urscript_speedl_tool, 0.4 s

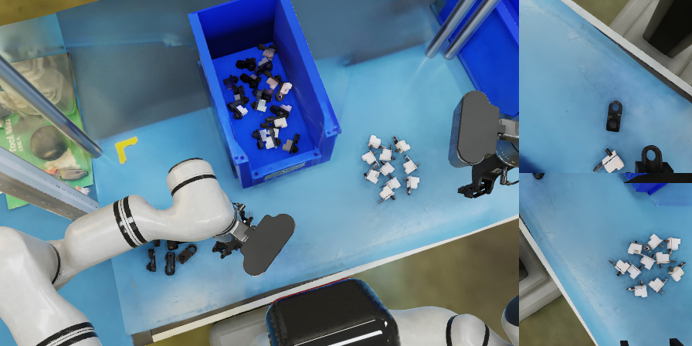R 357 716 199, 0 100 0, 23 0 97, 46. L -41 824 102, 10 99 -5, -60 2 -80, 19. Camera 908, 0 96 27, 100 0 0

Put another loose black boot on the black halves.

speedl(in_tool([0.000, 0.000, 0.000, 0.00, 0.00, 0.00]), a=5) # right
rq_move(68) # right
speedl(in_tool([-0.157, 0.087, 0.081, -0.04, -0.23, 0.02]), a=5) # left
rq_move(255) # left
